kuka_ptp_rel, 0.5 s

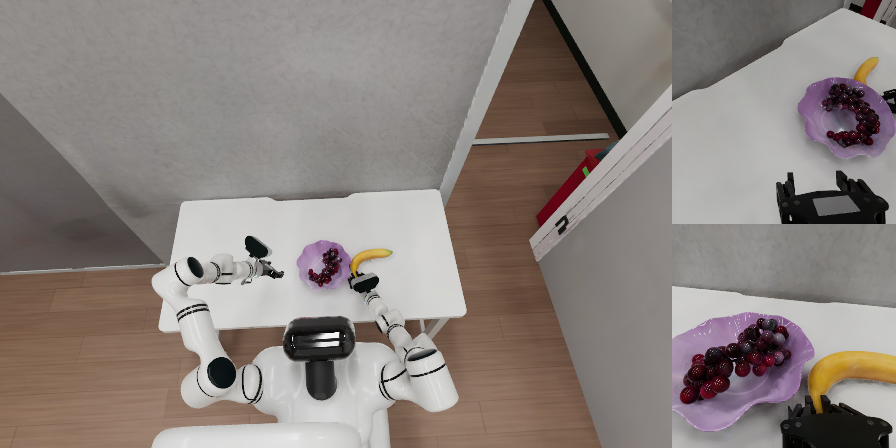R joints 27 128 -106 -27 8 -11 9, 469 -113 19, 76 28 -58, 34 -94 0, 13. L joints -77 -70 24 -75 119 8 -58, 450 195 149, 40 -31 -86, -62 -78 0, 58. Camera -126 -43 1468, 50 0 -87, -2 -100 -1

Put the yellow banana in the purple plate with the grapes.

R: PTP_REL {A1 -5.69, A2 -3.37, A3 -4.58, A4 -9.08, A5 -0.03, A6 3.87, A7 2.02}
R: GRIP(0.0)
L: GRIP(59.7)
